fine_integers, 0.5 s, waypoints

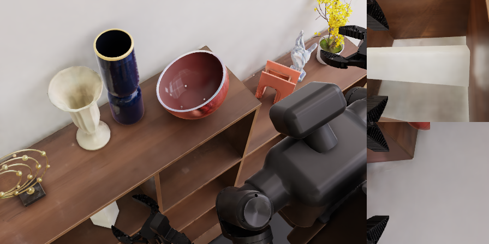R 264 -329 541, 92 25 -30, 27 -96 1, 105. L 296 432 216, 91 38 -18, 38 -92 0, 105. Camera -169 522 1539, 40 -29 -87, -59 -81 0
26412,-32863,54134,-23901,-3301,-17638,10520,29564,43183,21606,-21936,-4418,-18339,10520

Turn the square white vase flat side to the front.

26412,-32863,54134,-23901,-3301,-17637,10520,37514,46500,20379,-20531,-6333,-17298,10512
